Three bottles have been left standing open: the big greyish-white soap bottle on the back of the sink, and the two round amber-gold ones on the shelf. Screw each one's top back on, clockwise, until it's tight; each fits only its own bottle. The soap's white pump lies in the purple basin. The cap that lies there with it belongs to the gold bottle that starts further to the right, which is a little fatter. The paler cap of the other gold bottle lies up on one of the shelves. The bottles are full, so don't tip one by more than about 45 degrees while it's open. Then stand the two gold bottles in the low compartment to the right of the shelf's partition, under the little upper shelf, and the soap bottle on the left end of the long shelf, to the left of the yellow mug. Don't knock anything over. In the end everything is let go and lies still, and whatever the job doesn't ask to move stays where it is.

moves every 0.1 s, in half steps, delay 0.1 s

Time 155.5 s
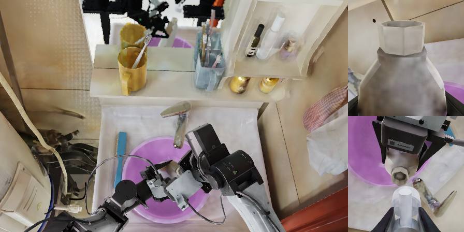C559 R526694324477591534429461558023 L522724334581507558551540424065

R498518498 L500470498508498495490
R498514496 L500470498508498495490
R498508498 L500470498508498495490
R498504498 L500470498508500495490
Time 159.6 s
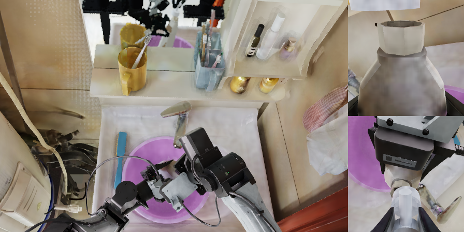C559 R525699323478592534430461560023 L522722334581505559552541425065

R502498500 L498486500
L498486500
L498486500
L498486500
L498486500
L498486500
L498486500
L498488500
L498490500
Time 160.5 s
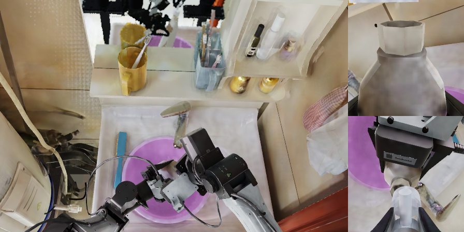C559 R525698323478591534430461559023 L522722334581505558552541425065

L498490500
L498490500
L498490500
L498490500
L498490500
L498490500
L498490500
L498492500
L498494500
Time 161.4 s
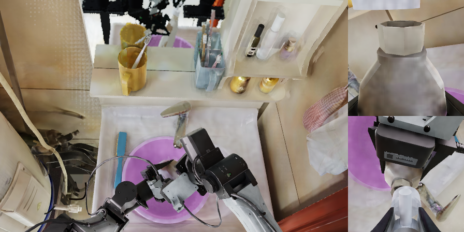C559 R525698323478591534430461559023 L522721334581504558552541425065

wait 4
R502500498
R502502496
R504502496
R504502494502500502490
R504504494
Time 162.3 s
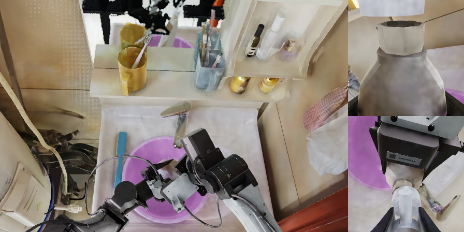C559 R525698323477591535430460559023 L522720334581503559552541425065

R502504494
R502504496
R500504498
hold
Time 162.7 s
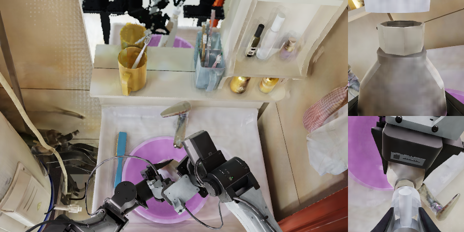C559 R525698322477591535430459559023 L522720334581503559552541425065

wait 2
L502502500502502500490
R500502500 L502502498502504500490
hold
L502506498
R498504502 L502506498
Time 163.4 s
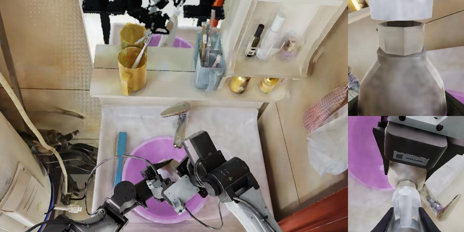C559 R525699322477591535430460559023 L522720334582502558552541425065

R498506504 L502506500
R498510504 L502506500
R498510504 L502506500
R496512504 L502506500
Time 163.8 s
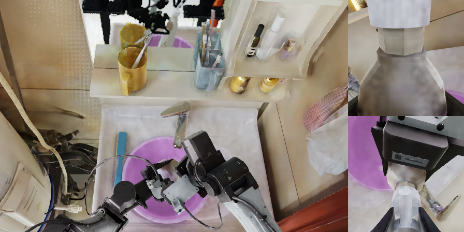C559 R525700323477591535430459559023 L522720334582502558552541425065

R496514506 L502506498
R496516506 L502506498
R495516508 L502506498
R498516506 L504506498
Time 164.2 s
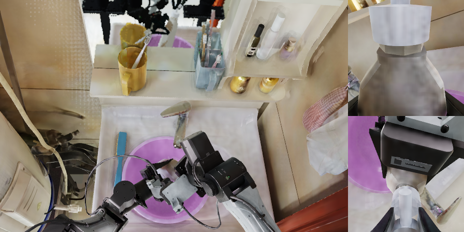C559 R524701324476590536430459559023 L522720334582502558552541425065

R498518506 L504506496
R498520506 L504506496
R498520504 L504506496
R500518504496502496490 L504504496
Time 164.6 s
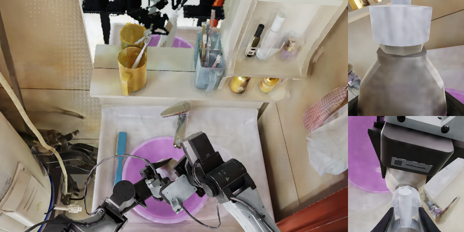C559 R524702324475590537431457558023 L521720334581503559553541426065

R500518502496502496490 L506502496
R500518504496502496490 L506502496
R500518504494502496490 L506502496
R500518504494502496490 L506502496
R500518504494502496490 L506502496
R500518504494502496490 L506502496
R500518504494502496490 L506502496
R500518504494502496490 L506502496
R500516504496502496490 L506502496
R500514502 L504500496
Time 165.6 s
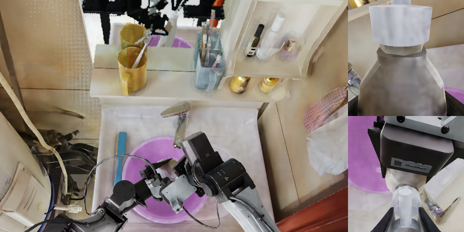C559 R524702324476590536431458558023 L521721334581503559552541425065

R500510502 L504496496
R500508500 L504494496
R500508502 L504494496
R500508502 L504494496
R500508502 L504492496
R500508502 L504494496
R500508502 L504494496
R500506500 L504492496
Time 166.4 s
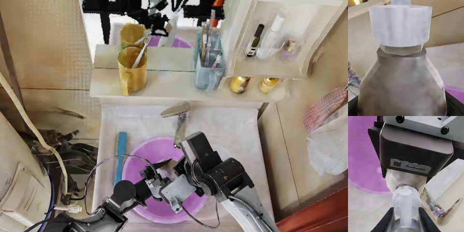C559 R524703324476590536431458559023 L521722334581504558552541425065

R500506500 L504492496
R500504500 L504492496
R500504500 L502492496
R498504500 L502490496
R498504500 L504490496
R496508504 L504490496
R493514508500502498490 L502490496
R496514506 L502490496
R496512504 L504490494
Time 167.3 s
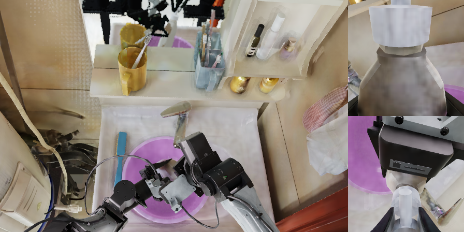C559 R524704325477590536431458559023 L521722335581505559553541425065

R496508502491536513490 L504486494504504498490
R496508502482570529490 L506486494504504498490
R498508504475600542490 L507484492504504498490
R498506502470614550490 L505484492504504498490
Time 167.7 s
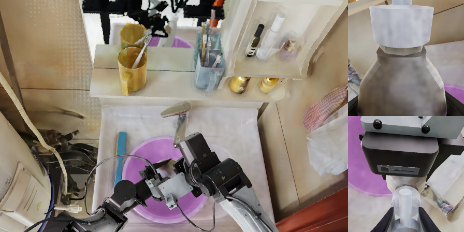C559 R524704325477590537446457572023 L521723335580505559553541425065

R498506502468622552490 L505484492504504498490
R498506500468624554490 L505482492504504496490
R496506500466626556490 L504482494504504496490
R498504500466626556490 L504484496
